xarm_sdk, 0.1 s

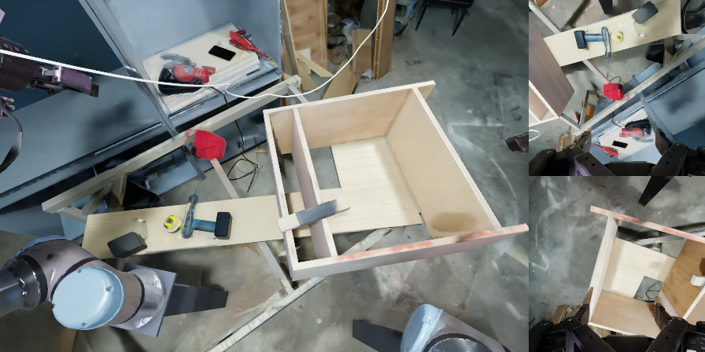R 423 -370 548, 32 12 -94, -56 83 -8, 88. L 371 492 606, 46 3 -89, -3 100 2, 88. Camera 74 18 966, 41 15 -90, 19 -98 -8
right.set_servo_cartesian([422.6, -370.1, 548.4, -175.0, 19.6, -144.3])
right.set_gripper_position(850)
left.set_servo_cartesian([370.5, 491.9, 605.9, 178.8, 27.3, -178.6])
left.set_gripper_position(850)

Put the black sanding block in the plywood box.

right.set_servo_cartesian([431.4, -269.7, 484.7, -174.6, 13.8, -121.2])
